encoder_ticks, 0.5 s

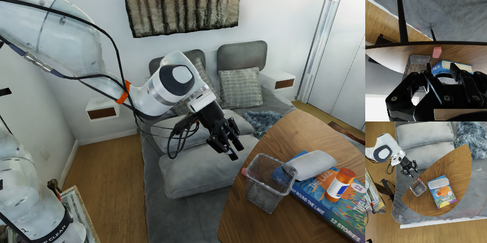R joints 3 -3 -24 -129 -57 137 97, 518 -309 74, 15 -69 -71, 98 22 0, 41. Camera 137 -507 451, 54 64 -55, 75 -66 -2
2078,2016,1776,576,1396,3609,3151,41

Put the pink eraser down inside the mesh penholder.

2042,2112,1765,595,1363,3697,3196,41
